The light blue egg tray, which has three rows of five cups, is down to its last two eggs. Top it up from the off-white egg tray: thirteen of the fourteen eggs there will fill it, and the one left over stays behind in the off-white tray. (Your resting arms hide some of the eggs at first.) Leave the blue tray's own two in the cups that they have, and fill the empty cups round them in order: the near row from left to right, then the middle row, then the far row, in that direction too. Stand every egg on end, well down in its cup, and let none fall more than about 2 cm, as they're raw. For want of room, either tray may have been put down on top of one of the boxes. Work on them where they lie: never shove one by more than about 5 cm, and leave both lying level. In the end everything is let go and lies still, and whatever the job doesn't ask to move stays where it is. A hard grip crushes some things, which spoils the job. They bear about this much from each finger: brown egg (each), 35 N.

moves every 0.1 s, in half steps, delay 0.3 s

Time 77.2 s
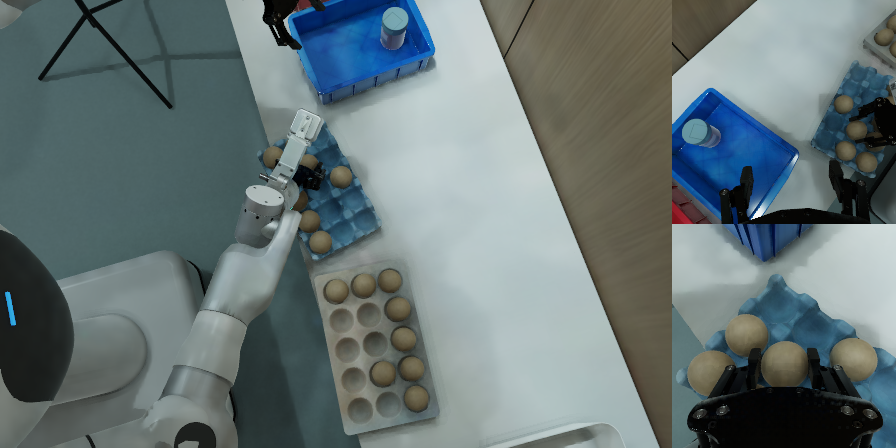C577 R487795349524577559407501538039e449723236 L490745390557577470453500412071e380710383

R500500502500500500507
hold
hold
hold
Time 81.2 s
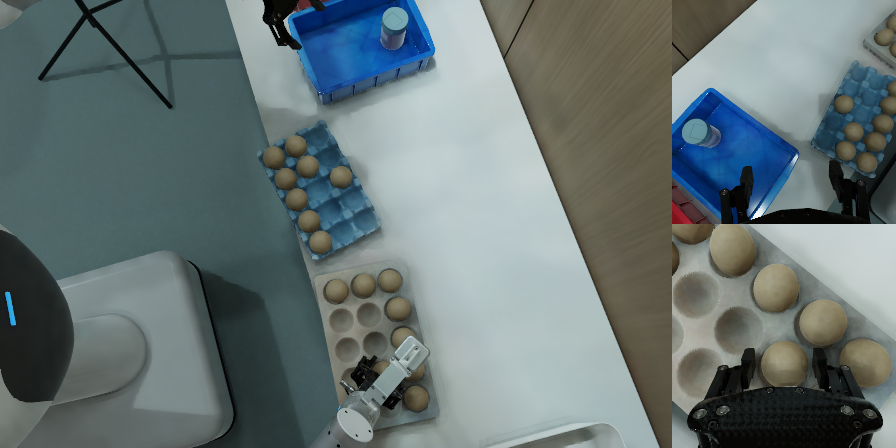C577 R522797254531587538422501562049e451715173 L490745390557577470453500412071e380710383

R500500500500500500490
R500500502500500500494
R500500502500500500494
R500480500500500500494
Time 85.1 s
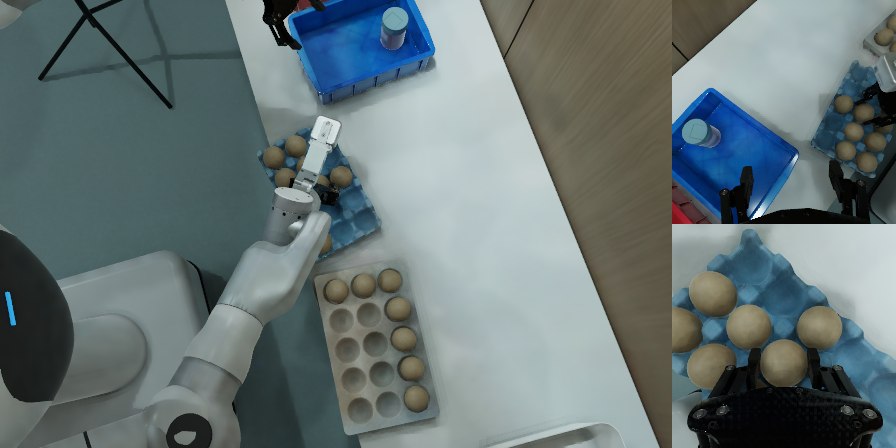C577 R493796339516587547405501530041e452715238 L490745390557577470453500412071e380710383

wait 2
R499482498
R500464498
R521444474502504500500
R537436447502510500500
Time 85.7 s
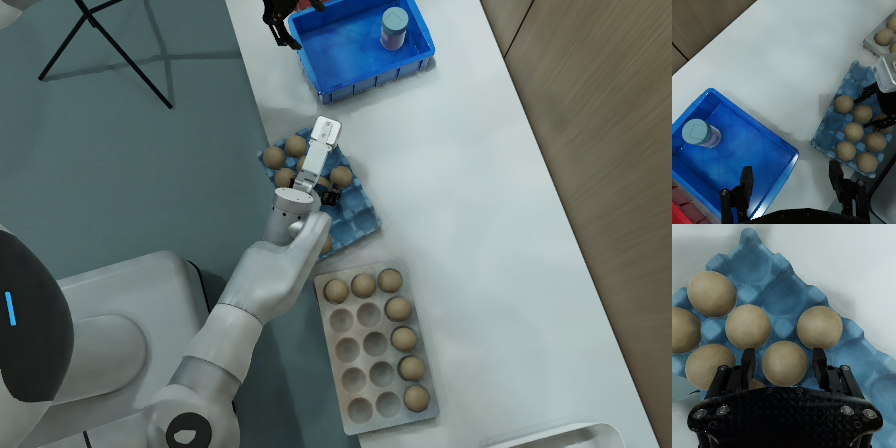C577 R493796339515587547405501530050e453714237 L490745390557577470453500412071e380710383

R564450412500518498500
R572466396500520498500
R577486383500522500500
R577492383502522500500
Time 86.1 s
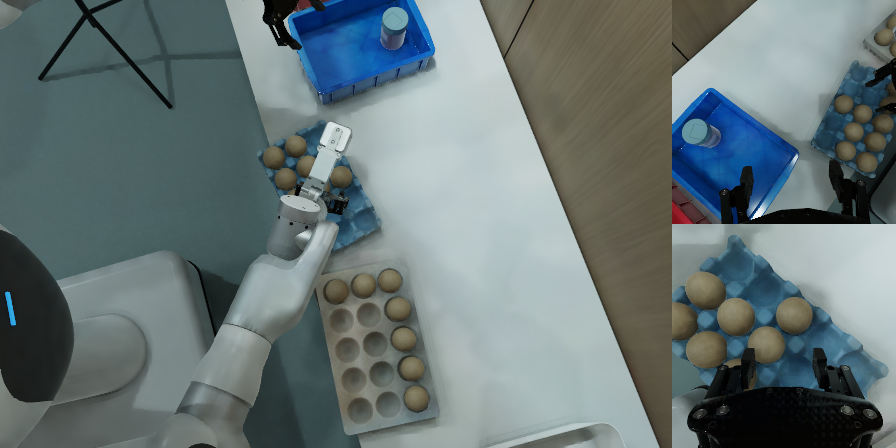C577 R498787331518587546406501535050e457711228 L490745390557577470453500412071e380710383

R575502382500522500500
R575510384500522500500
R569516393502520500500
R566520396500518500500
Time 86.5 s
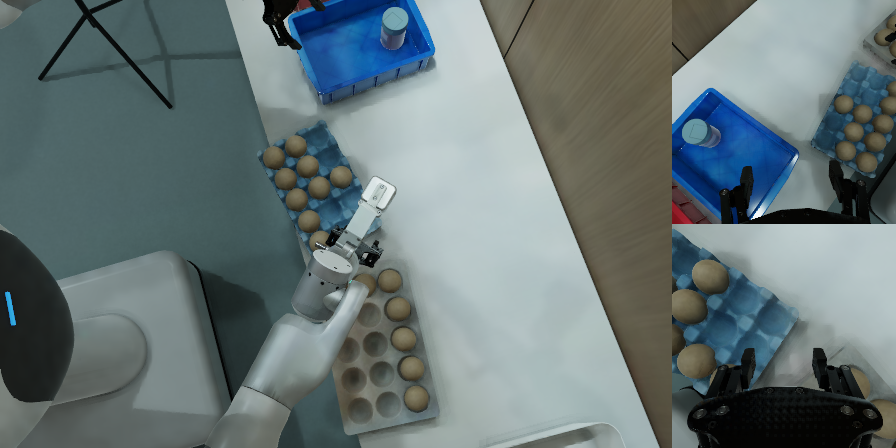C577 R513784307525587543413501549050e461710210 L490745390557577470453500412071e380710383

R547522425500514502500
R530522454500510502500
R511514480
R504506491
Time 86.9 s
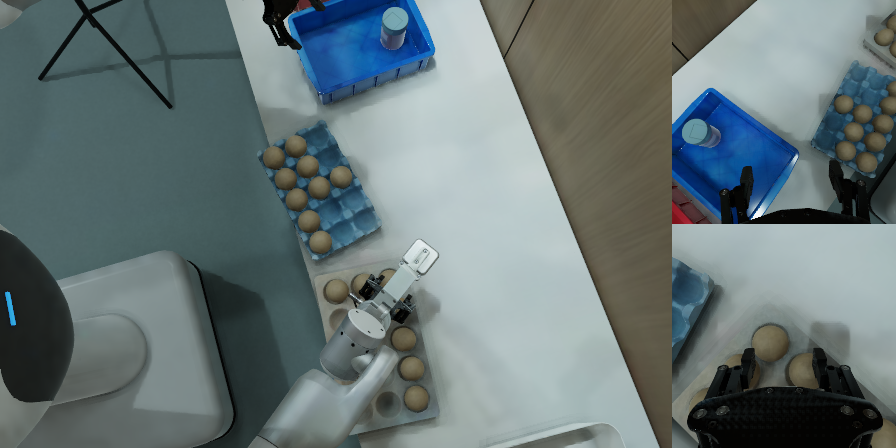C577 R527787286530587539420501560050e460711199 L490745390557577470453500412071e380710383

hold
hold
hold
R500514500
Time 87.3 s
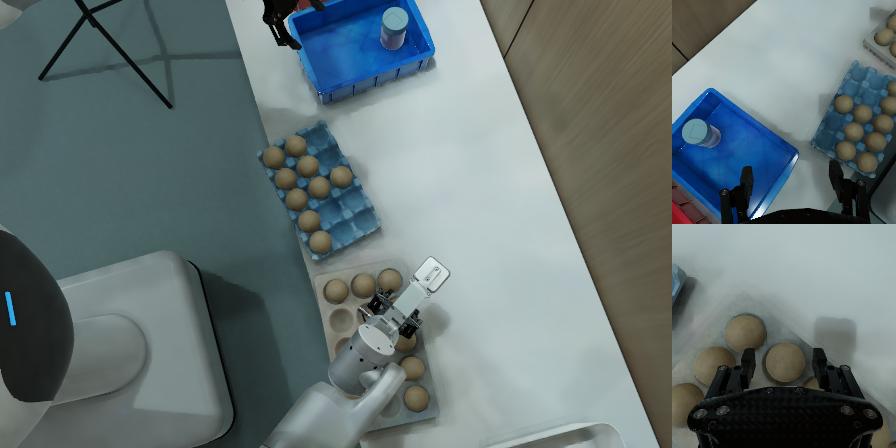C577 R529789282531587538422500562050e460711198 L490745390557577470453500412071e380710383

R500530500
R498538500
R498536500
R498526501
R498518501
R500508502
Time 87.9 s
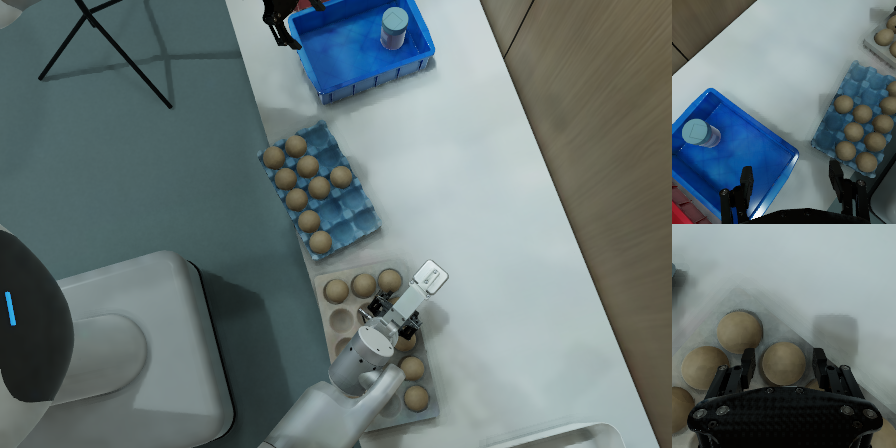C577 R530795282531587538422500562050e460713199 L490745390557577470453500412071e380710383

R500504500
R500502502500500498492
R498502501500500498492
R498500501500498500486
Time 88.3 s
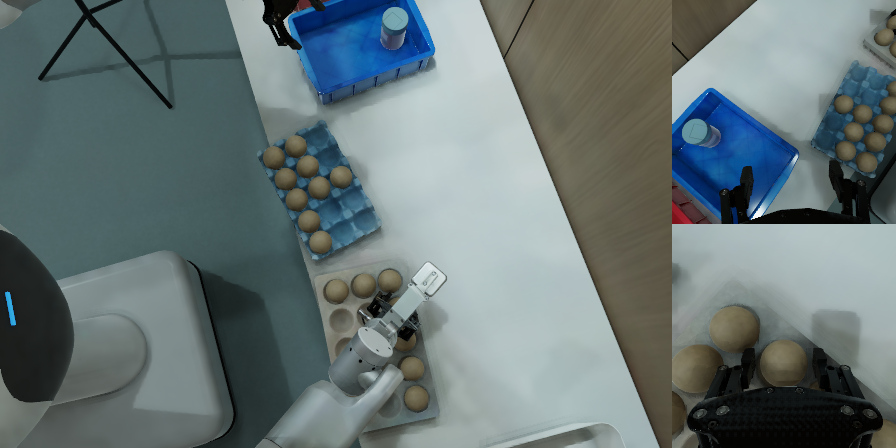C577 R530798282531587538422500562050e459715200 L490745390557577470453500412071e380710383

R500498500500500500490
R502498500500500500494
R500498502500500500494
R500498500500500500494
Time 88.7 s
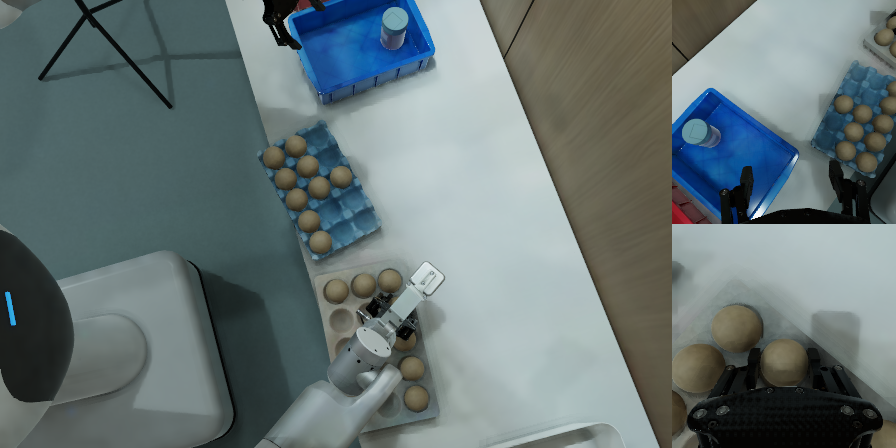C577 R529798282531587538422501562040e459715200 L490745390557577470453500412071e380710383

R500498502500500500504
hold
hold
hold
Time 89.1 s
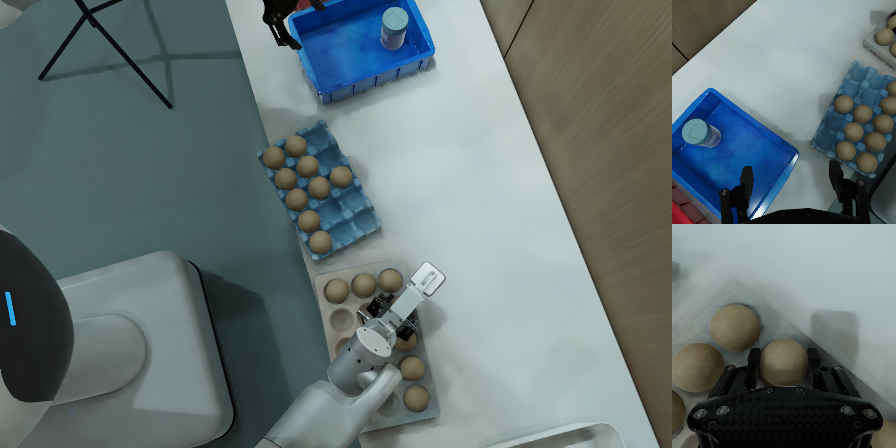C577 R529798282531587538422501562040e459714200 L490745390557577470453500412071e380710383

hold
R500482502
R500464500
R496428507500498500500
R493402513500496500500
R473400551502488499500
R453418575502482499500
R433452601500476498500
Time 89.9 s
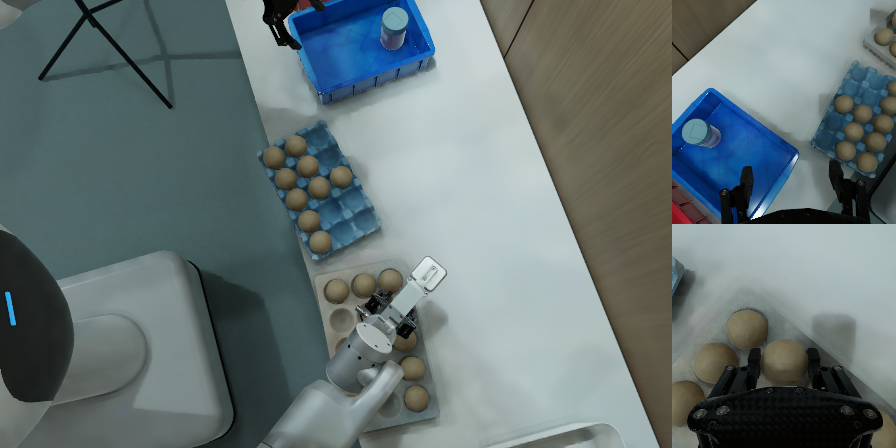C577 R528788283530588538421500562040e460711199 L490745390557577470453500412071e380710383

R429476610500476498500
R422502613500474500500
R425516610500474500500
R433528599500476500500
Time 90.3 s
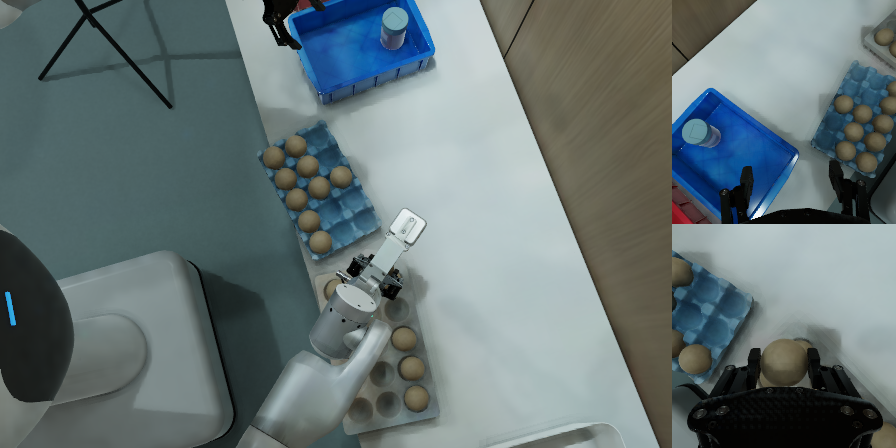C577 R518774299526587542414501551040e462706203 L490745390557577470453500412071e380710383

R437536592500478500500
R459538560498486500500
R473534537498492500500
R493520513
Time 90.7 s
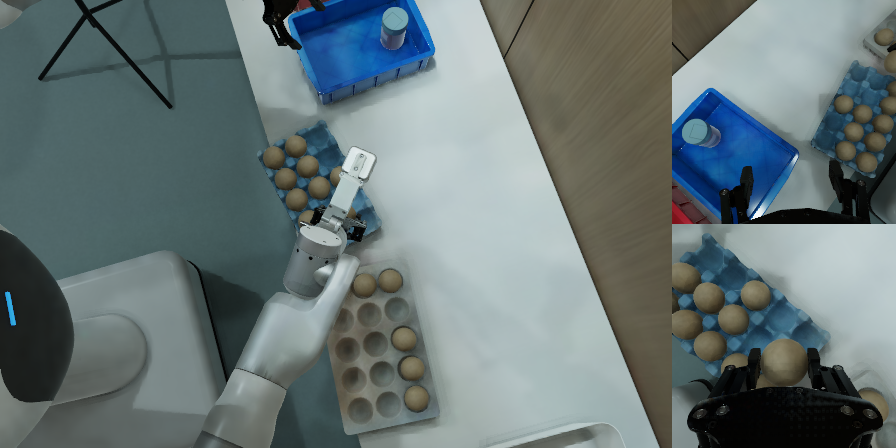C577 R503777322517587547406500534040e461706218 L490745390557577470453500412071e380710383

R495510503
R502504499
hold
hold
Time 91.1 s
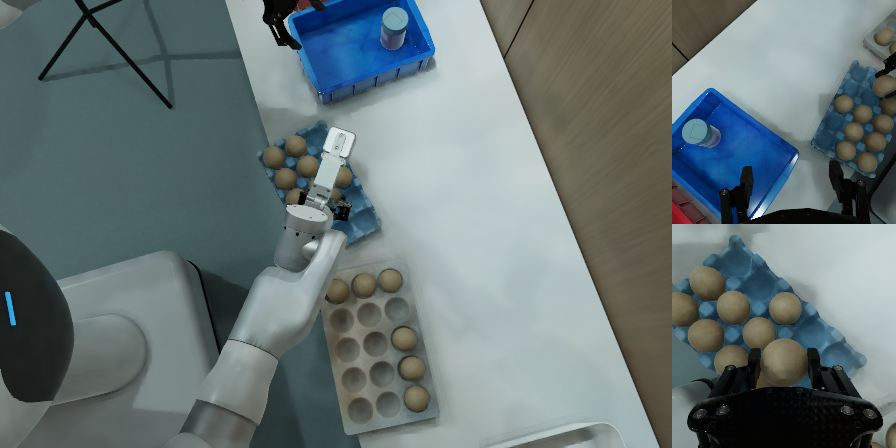C577 R498782329515587547404501529040e459708225 L490745390557577470453500412071e380710383

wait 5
R500516500
R500532500
R499548498
R499554498
R497550497
R498540500
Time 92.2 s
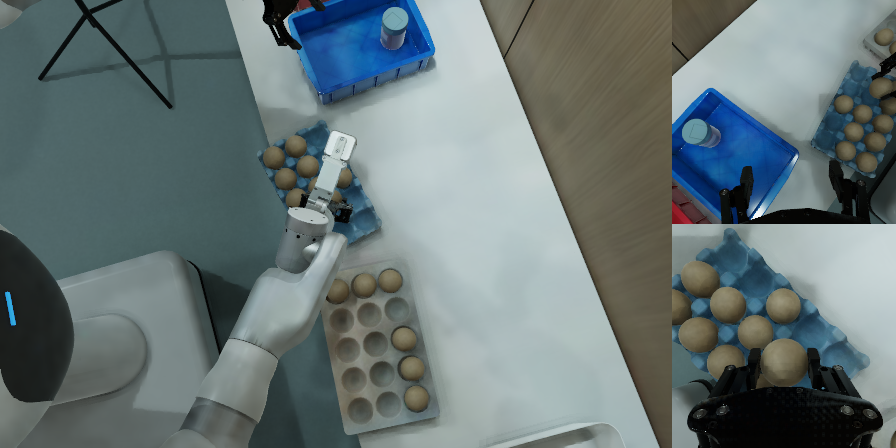C577 R498787329515587547404501529040e458710226 L490745390557577470453500412071e380710383

R500524500
R500514500
R500506500500500500514
R498504500500500500510
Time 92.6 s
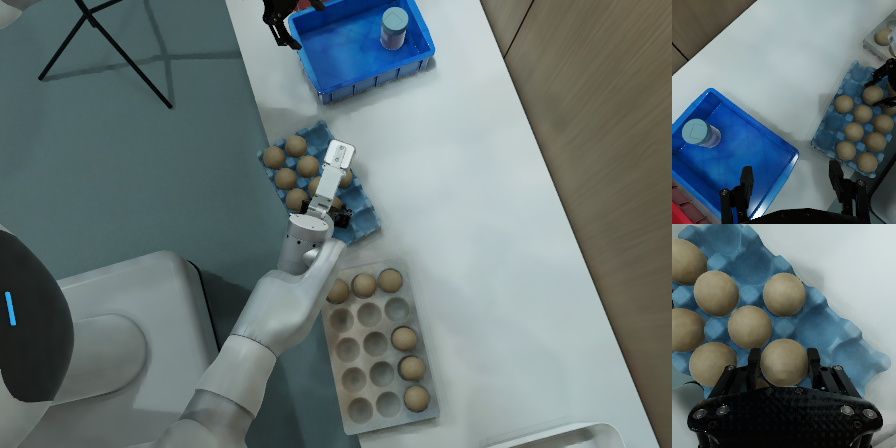C577 R498796328515587547404501529040e457714228 L490745390557577470453500412071e380710383

R500502500500500500507
hold
hold
hold
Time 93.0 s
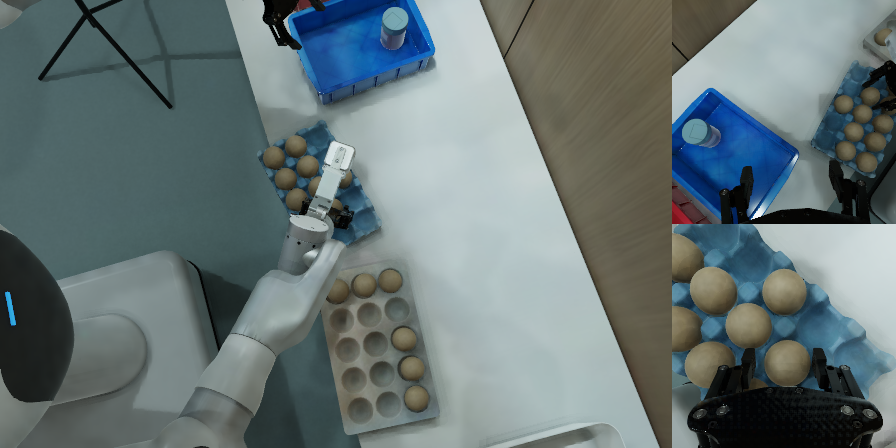C577 R498797328515587547404501529049e456714229 L490745390557577470453500412071e380710383

R500478498
R500456498
R530434470500510500500
R553428443500520500500
R581452410502530499500
R591478394502534499500
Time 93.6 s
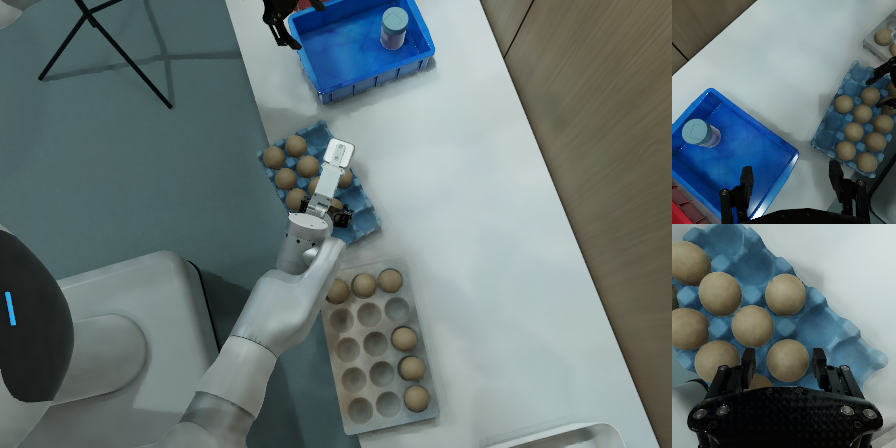C577 R499792327515587546405501530049e458712226 L490745390557577470453500412071e380710383

R591508386500534502500
R585520395500532502500
R561528424500524500500
R538530452500516500500
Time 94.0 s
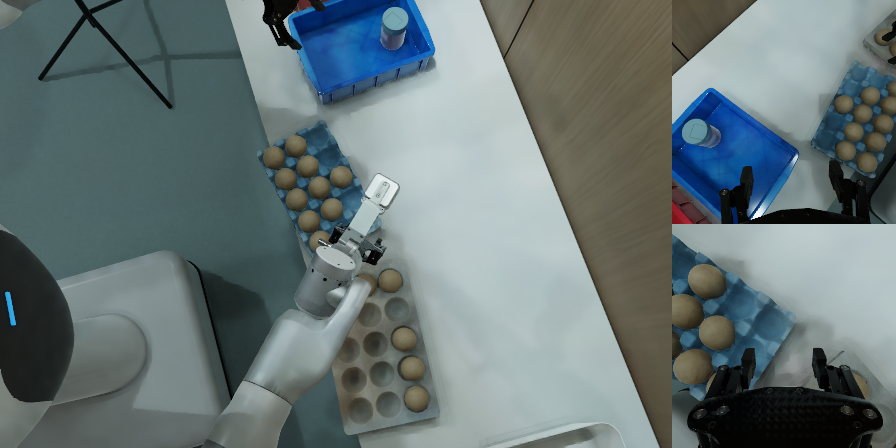C577 R515784309525587542413501550049e460711213 L490745390557577470453500412071e380710383

R513518480502506500500
R506504491
hold
hold
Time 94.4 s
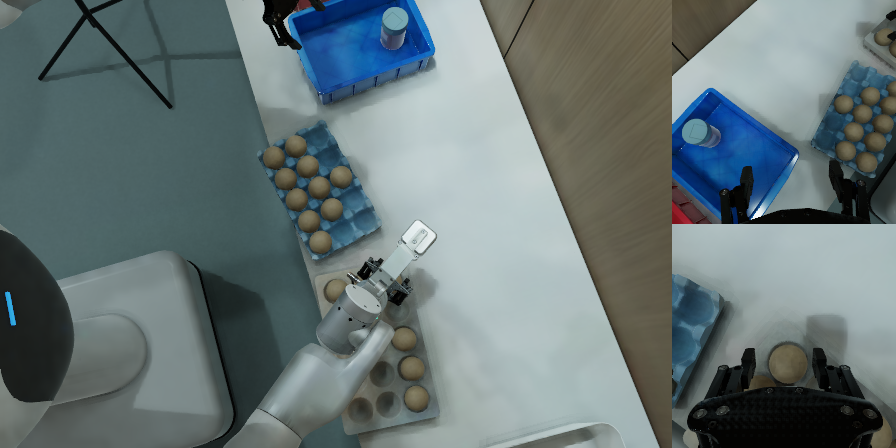C577 R525789295531587538421501562049e460713207 L490745390557577470453500412071e380710383

hold
R500514500
R502528500
R498538500
R498538500498502501500
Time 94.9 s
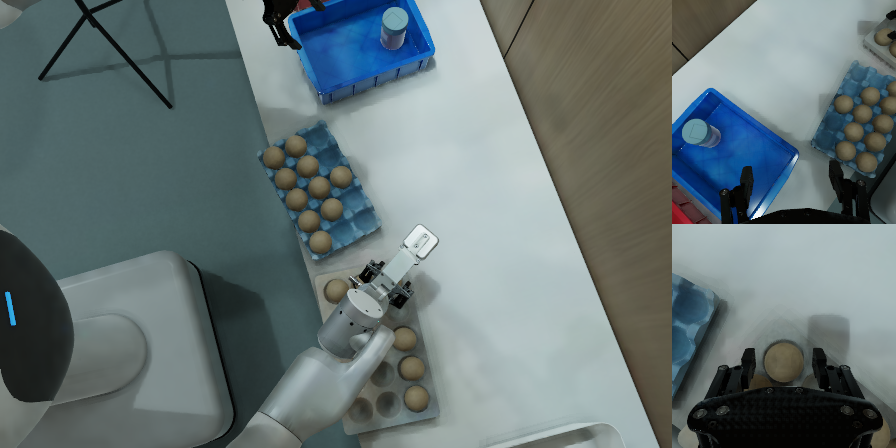C577 R526790295531587539422501562049e460713207 L490745390557577470453500412071e380710383

R498530500
R498520501
R500510500
R500504500
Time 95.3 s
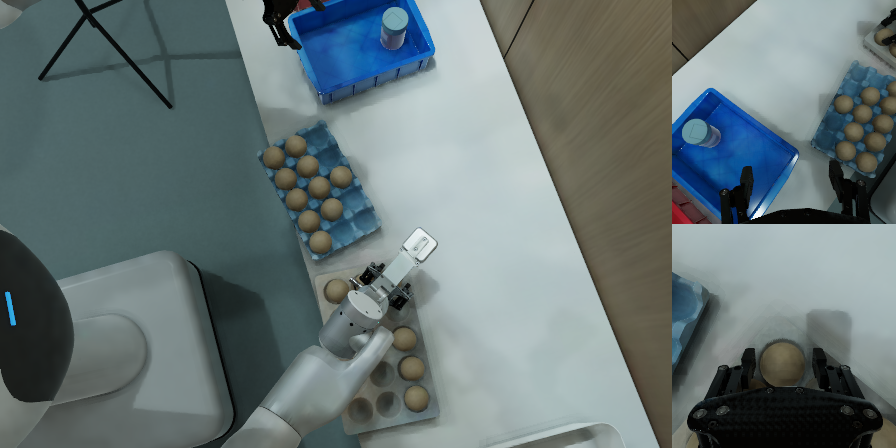C577 R526796295531587538422501563049e459715209 L490745390557577470453500412071e380710383

R500502500500500500492
R498502500500500500492
R498502500500500500487
R500502500500500500491
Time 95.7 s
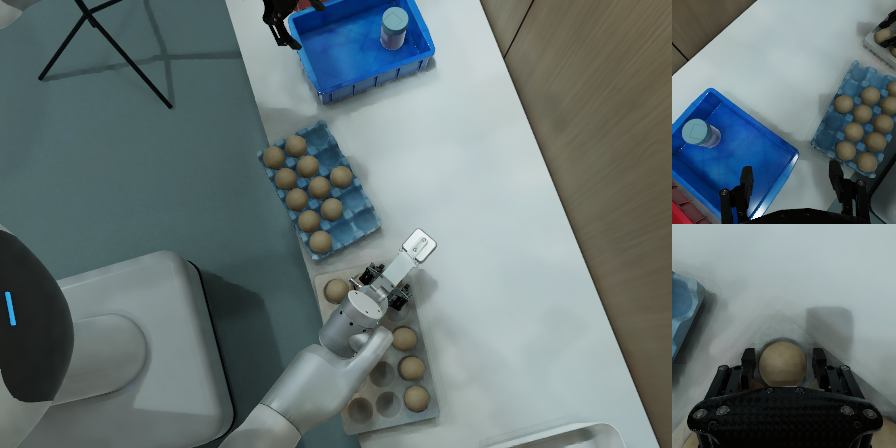C577 R526798295531587538422501563048e459716210 L490745390557577470453500412071e380710383

R500500500500500500494
R500500498500500500495
R500480500500500500495
R500460500500500500505
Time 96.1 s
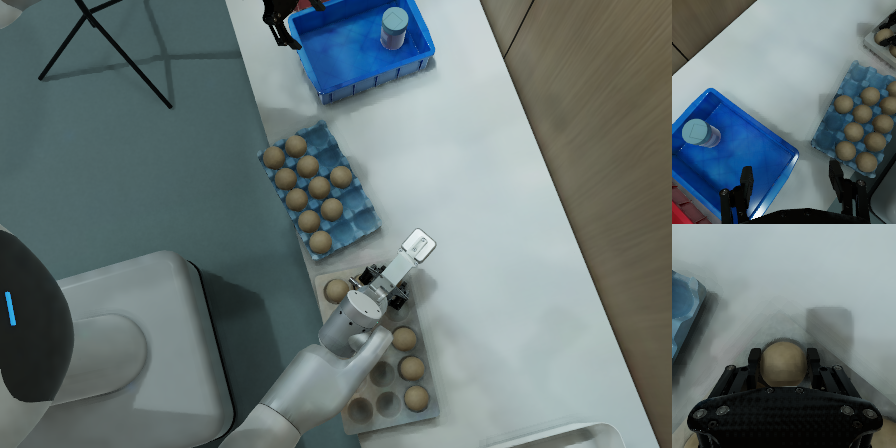C577 R526798295531587538422501563039e459716209 L490745390557577470453500412071e380710383

R493420513500496498500
R485394521500492498500
R458406556502482499500
R434432581502474499500
R414476595502468500500
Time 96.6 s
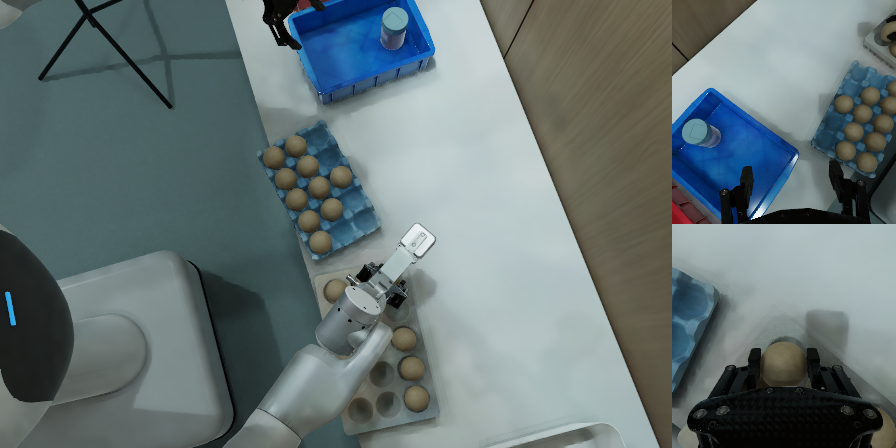C577 R524788295530588537421501561039e460713208 L490745390557577470453500412071e380710383

R414506595502468500500
R438526563500478500500
R465528537500486500500
R489520514
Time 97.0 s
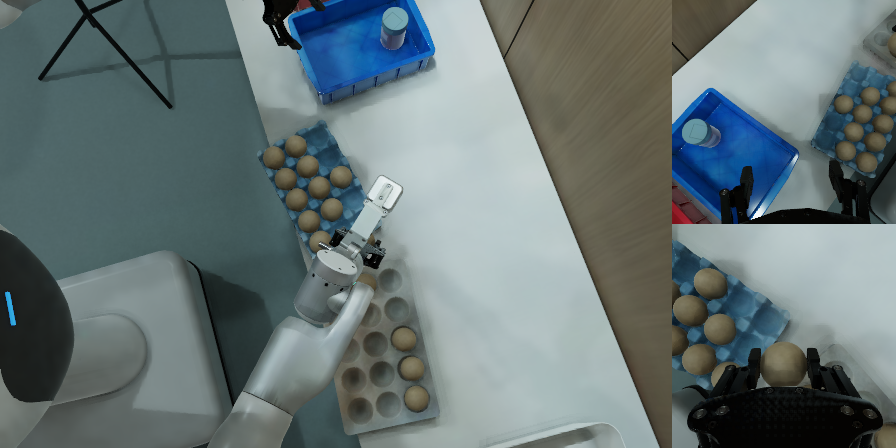C577 R511778311523587544411501546039e461708211 L490745390557577470453500412071e380710383

R497506505
hold
hold
hold
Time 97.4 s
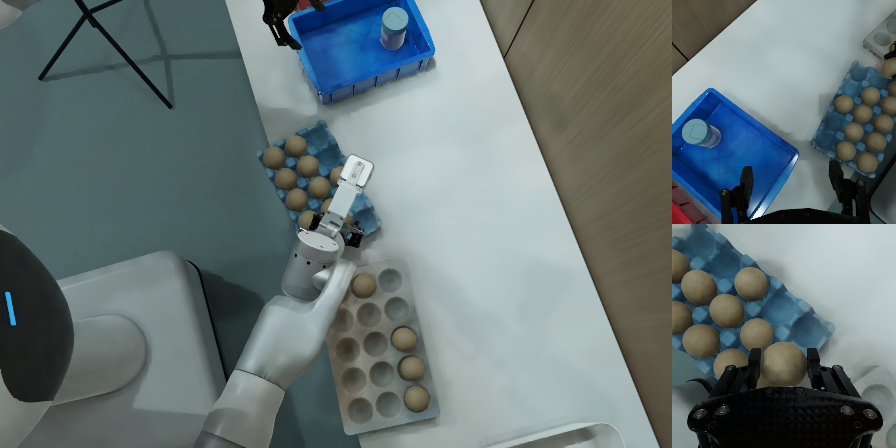C577 R504783318519587545407501537039e460709217 L490745390557577470453500412071e380710383

R501514502
R501530502
R498548500
R498556500
R496550499
R496540499
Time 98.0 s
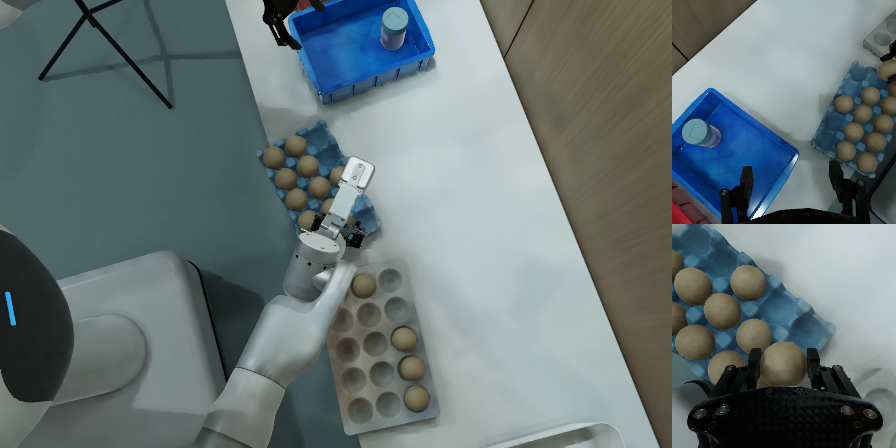C577 R504786318519587546407501537039e460711218 L490745390557577470453500412071e380710383

R498524501
R498516500
R500506502500500500514
R500504502500502500511
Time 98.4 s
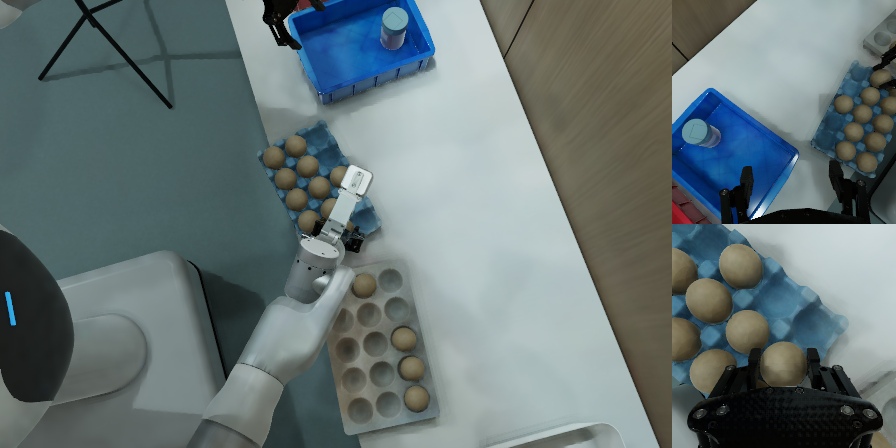C577 R504795318519587545407501538039e459714219 L490745390557577470453500412071e380710383

R500500502500500500507
hold
hold
hold
